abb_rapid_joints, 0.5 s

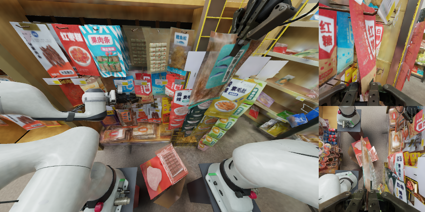R joints 4 -45 9 -110 17 67 -76, 214 -152 1162, -1 17 -99, 100 4 0, 4. L joints -84 -59 98 -148 -41 148 121, 481 161 784, 25 -95 -18, -94 -28 17, 15. Camera -61 72 1217, 72 -6 -70, -5 -100 3
T_ROB_R: MoveAbsJ [3.7,-45.5,8.7,-110.3,16.7,67.1,-75.6], vmax, fine, tool0;
T_ROB_R: g_MoveTo 4.1;
T_ROB_L: MoveAbsJ [-84.1,-59.4,98.4,-148.1,-41.2,147.9,120.9], vmax, fine, tool0;
T_ROB_L: g_MoveTo 15.1;

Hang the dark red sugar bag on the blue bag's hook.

T_ROB_R: g_MoveTo 0.1;
T_ROB_L: MoveAbsJ [-84.0,-58.7,98.2,-147.7,-41.3,147.3,120.6], vmax, fine, tool0;
T_ROB_L: g_MoveTo 0.0;
